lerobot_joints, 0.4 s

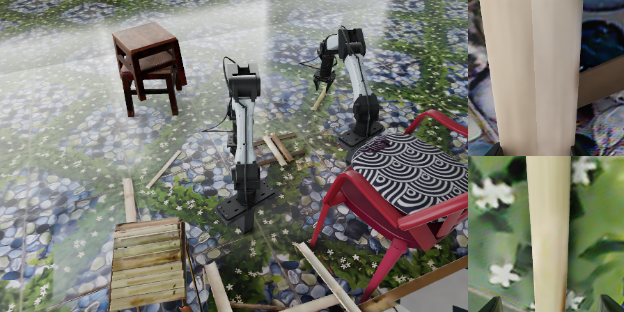R joints -30 154 120 -56 0 33, 422 -534 59, -2 1 -100, -89 -45 1, 48. L joints -32 119 55 -26 0 7, 259 125 70, -1 0 -100, -63 -77 1, 31. Camera -552 726 1049, 59 -41 -70, -58 -81 -1
{"right_j1.pos": -30.1, "right_j2.pos": 154.5, "right_j3.pos": 119.7, "right_j4.pos": -56.5, "right_j5.pos": -0.3, "right_j6.pos": 32.8, "right_grip.pos": 49, "left_j1.pos": -32.2, "left_j2.pos": 119.2, "left_j3.pos": 54.5, "left_j4.pos": -25.6, "left_j5.pos": 0.5, "left_j6.pos": 6.9, "left_grip.pos": 32}

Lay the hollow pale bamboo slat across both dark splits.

{"right_j1.pos": -30.1, "right_j2.pos": 154.5, "right_j3.pos": 119.7, "right_j4.pos": -56.5, "right_j5.pos": -0.2, "right_j6.pos": 32.8, "right_grip.pos": 49, "left_j1.pos": -46.5, "left_j2.pos": 136.0, "left_j3.pos": 81.8, "left_j4.pos": -36.9, "left_j5.pos": 0.1, "left_j6.pos": -29.7, "left_grip.pos": 27}
